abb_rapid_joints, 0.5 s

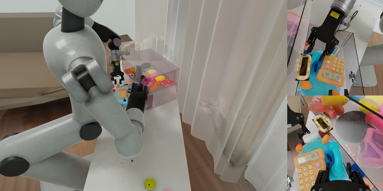R joints 23 8 -64 -85 33 36 0, 327 211 103, 26 74 -61, 87 -46 -18, 40. L joints -73 76 115 -82 -44 -7 -65, 258 324 127, -18 -64 -75, -95 -10 31, 29. Camera -72 -763 902, 34 71 -62, 91 -42 1
T_ROB_R: MoveAbsJ [23.1,8.3,-64.2,-85.2,33.1,36.4,0.3], vmax, fine, tool0;
T_ROB_R: g_MoveTo 39.7;
T_ROB_L: MoveAbsJ [-73.1,76.0,114.8,-82.3,-43.6,-7.5,-64.7], vmax, fine, tool0;
T_ROB_L: g_MoveTo 28.5;

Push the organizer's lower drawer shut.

T_ROB_R: MoveAbsJ [22.3,12.3,-63.9,-92.2,34.9,38.7,-0.7], vmax, fine, tool0;
T_ROB_R: g_MoveTo 38.9;
T_ROB_L: MoveAbsJ [-75.7,80.2,113.9,-87.2,-42.2,-4.8,-66.4], vmax, fine, tool0;
T_ROB_L: g_MoveTo 29.3;
